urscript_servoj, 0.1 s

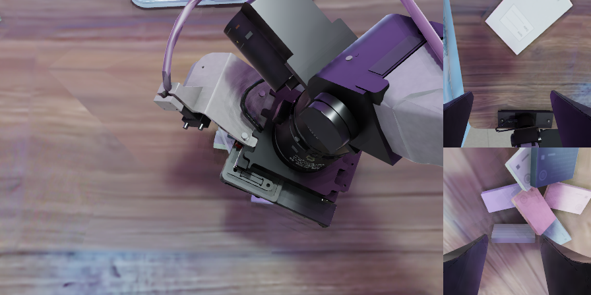R joints 42 95 55 -38 -6 -26, 212 -115 27, 8 21 -97, 93 -36 0, 58. L joints 12 86 110 -88 5 9, 274 359 306, 45 1 -89, 3 -100 0, 87. Camera 0 -28 708, 34 -1 -94, 1 -100 1
servoj([0.7297, 1.6575, 0.9613, -0.6684, -0.1070, -0.4586]) # right
rq_move(84) # right
servoj([0.2136, 1.5020, 1.9242, -1.5281, 0.0846, 0.1551]) # left
rq_move(0) # left

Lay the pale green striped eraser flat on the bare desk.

rq_move(92) # right
